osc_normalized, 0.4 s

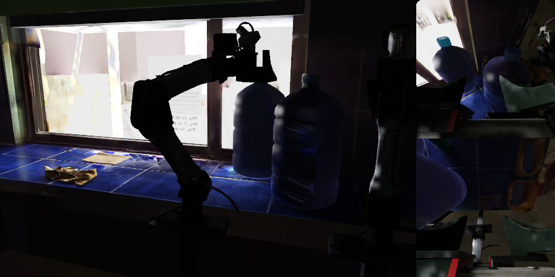R 275 -294 327, 49 -1 -87, 0 -100 1, 87. L 290 97 439, 86 -52 3, -52 -86 -1, 86. Camera -852 -73 475, 93 30 -22, 31 -95 0

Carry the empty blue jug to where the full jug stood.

[0.000, 0.000, 0.000, 0.000, 0.000, 0.000, -1.00, -0.144, -0.319, -0.015, 0.019, 0.025, -0.210, -0.99]
